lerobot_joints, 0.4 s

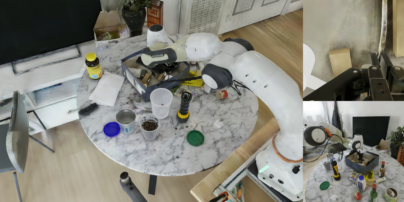R joints 10 70 -14 -59 15 131 66, 780 13 35, 6 -3 -100, 94 33 5, 9. Camera -15 657 1091, 48 -38 -79, -62 -79 0
{"j1.pos": 9.7, "j2.pos": 69.6, "j3.pos": -13.7, "j4.pos": -58.6, "j5.pos": 15.2, "j6.pos": 131.4, "j7.pos": 65.7, "grip.pos": 10}

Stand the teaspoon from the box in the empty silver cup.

{"j1.pos": 26.8, "j2.pos": 53.3, "j3.pos": -26.9, "j4.pos": -81.5, "j5.pos": 2.3, "j6.pos": 139.6, "j7.pos": 73.2, "grip.pos": 0}
